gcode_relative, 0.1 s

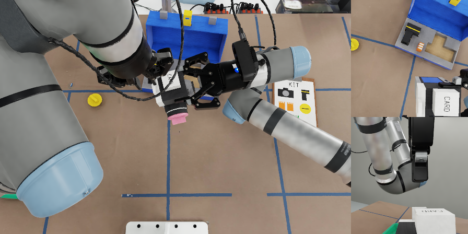R 443 -22 329, -20 98 -7, 96 21 17, 61. L 419 38 407, 18 -11 -98, 21 -97 14, 30. Camera 186 -24 821, 35 0 -94, 0 -100 0

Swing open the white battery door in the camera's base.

T1 G91 G1 X0.0 Y0.0 Z0.0 A0.0 B0.0 C0.0 S20.7
T2 G91 G1 X2.3 Y-1.3 Z-11.4 A0.0 B0.0 C0.0 S30.0
